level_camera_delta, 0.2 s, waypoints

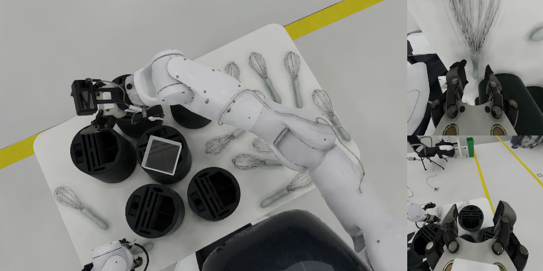R -287 803 221, -91 34 -24, -26 0 97, 83. L -229 1189 -125, 1 100 0, -36 0 93, 38. Camera 1227, 0 98 21, 100 0 0

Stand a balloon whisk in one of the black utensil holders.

R500500500499501500501 L498509500500500501501
